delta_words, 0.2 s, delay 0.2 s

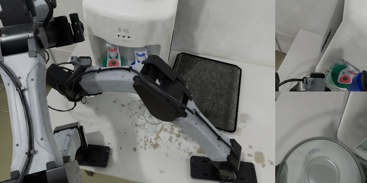R -188 657 507, -3 68 73, 100 1 3, 81. L -200 392 480, 9 55 83, 98 -22 3, 98. Camera 719, 0 82 58, 100 0 0

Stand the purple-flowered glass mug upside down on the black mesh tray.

R right 1 up 3 away 1 tipaway 1 close 23 L tipaway 0
